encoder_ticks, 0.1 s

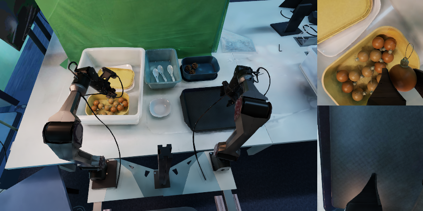R joints -18 96 -68 2 67 59, 296 -392 102, -2 0 -100, -98 -20 1, 68. L joints -5 88 -73 -13 66 38, 332 228 174, 21 -21 -95, -63 -78 3, 36. Camera -179 15 893, 51 -3 -86, -7 -100 -1
1838,3137,1274,2070,2808,2723,68,1992,3051,1215,1904,2799,2480,36

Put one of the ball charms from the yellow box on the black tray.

1838,3137,1274,2070,2808,2723,68,1989,3044,1206,1902,2810,2479,25
